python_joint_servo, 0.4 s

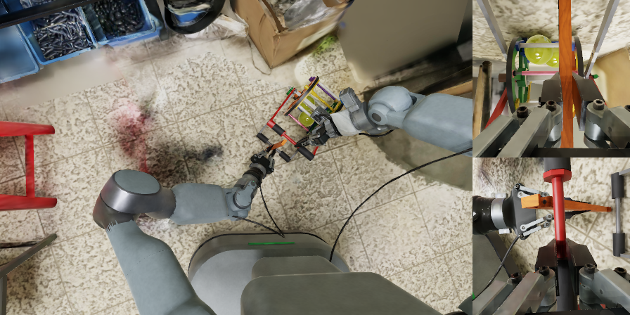R joints 34 57 -116 86 107 -25 -36, 374 -82 250, -27 57 -78, 61 -52 -59, 10. L joints 13 -58 95 -94 117 22 43, 377 -29 132, 65 -54 -53, 64 77 0, 10. Camera 293 200 1105, 5 -9 -100, -1 -100 9
right.servo_j([0.597, 0.995, -2.032, 1.497, 1.869, -0.441, -0.634])
right.gripper.move(0.010)
left.servo_j([0.231, -1.013, 1.663, -1.638, 2.050, 0.376, 0.751])
left.gripper.move(0.010)

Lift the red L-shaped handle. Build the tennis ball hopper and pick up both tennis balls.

right.servo_j([0.597, 0.996, -2.032, 1.496, 1.869, -0.440, -0.635])
right.gripper.move(0.000)
left.servo_j([0.230, -1.016, 1.662, -1.623, 2.053, 0.384, 0.733])
left.gripper.move(0.000)
